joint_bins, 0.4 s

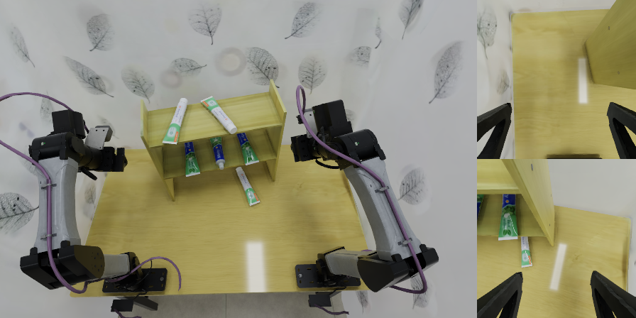R joints 17 72 93 -71 1 4, 288 -225 344, 62 17 -77, 23 -97 -3, 60. L joints 12 75 91 -79 6 12, 280 356 297, 46 0 -89, -2 -100 -1, 90. Camera -183 -42 959, 57 1 -82, -2 -100 -2

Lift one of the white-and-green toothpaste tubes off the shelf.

166 138 136 147 144 137 171 128 128 128 128 128 128 255
